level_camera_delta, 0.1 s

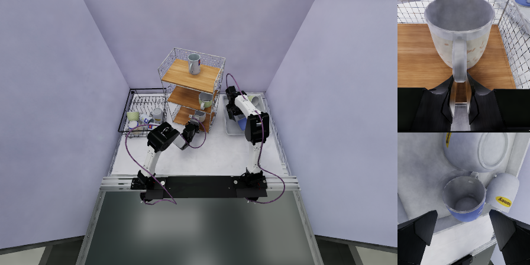R 291 847 618, 44 86 28, 88 -47 5, 91. L -15 909 604, 34 17 92, 94 0 -35, 13. Camera 956, -1 87 50, 100 1 0

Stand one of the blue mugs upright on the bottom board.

R509508480486499490500 L507488514508501498487
